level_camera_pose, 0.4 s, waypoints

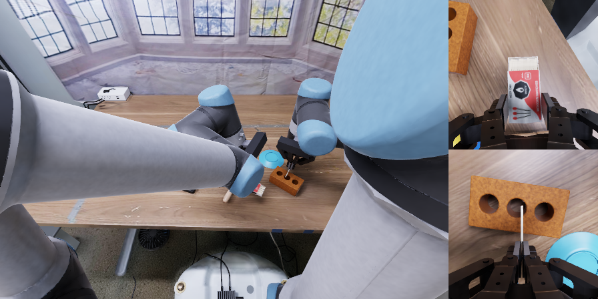R 217 561 459, 0 100 0, -86 0 51, 1. L 58 533 373, 30 94 -16, -48 0 -88, 34. Camera 619, -2 72 69, 100 2 0
R554640365500600500414500551001 L514633343530594484452500412034

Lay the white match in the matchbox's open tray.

R553630364500600500415500552000 L514633343530594484452500412000
